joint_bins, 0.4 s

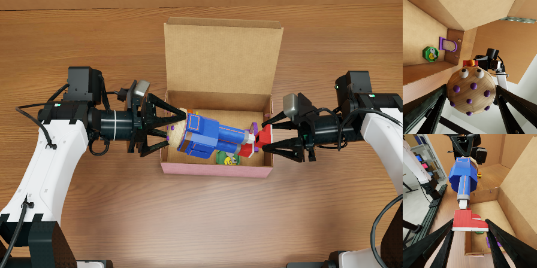R joints -1 93 62 -61 -69 -79, 277 -103 198, 3 93 -36, 97 -11 -20, 48. L joints -1 90 63 -50 72 -25, 290 84 228, 6 -95 -30, 20 -29 94, 77. Camera 23 42 902, 35 -1 -94, -3 -100 0

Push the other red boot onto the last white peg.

128 128 128 129 128 129 11 128 128 128 128 128 128 105
